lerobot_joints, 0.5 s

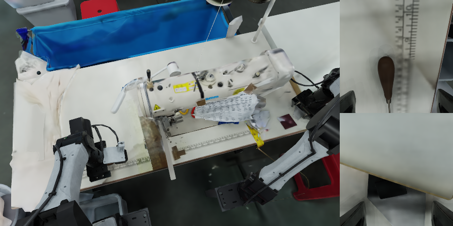R joints -55 125 90 -51 1 16, 240 -578 13, 2 -6 -100, -95 -32 0, 63. L joints 4 88 49 -55 0 93, 224 244 47, -7 -1 -100, -100 -2 7, 80. Camera 63 38 811, 36 -10 -93, -26 -97 0
{"right_j1.pos": -55.0, "right_j2.pos": 125.0, "right_j3.pos": 89.8, "right_j4.pos": -51.1, "right_j5.pos": 1.0, "right_j6.pos": 16.3, "right_grip.pos": 65, "left_j1.pos": 4.0, "left_j2.pos": 88.3, "left_j3.pos": 49.4, "left_j4.pos": -55.1, "left_j5.pos": 0.3, "left_j6.pos": 92.6, "left_grip.pos": 81}

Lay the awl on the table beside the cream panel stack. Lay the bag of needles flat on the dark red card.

{"right_j1.pos": -54.9, "right_j2.pos": 125.0, "right_j3.pos": 91.6, "right_j4.pos": -51.4, "right_j5.pos": 1.5, "right_j6.pos": 16.9, "right_grip.pos": 65, "left_j1.pos": 1.2, "left_j2.pos": 90.1, "left_j3.pos": 62.0, "left_j4.pos": -67.9, "left_j5.pos": 1.6, "left_j6.pos": 48.3, "left_grip.pos": 82}
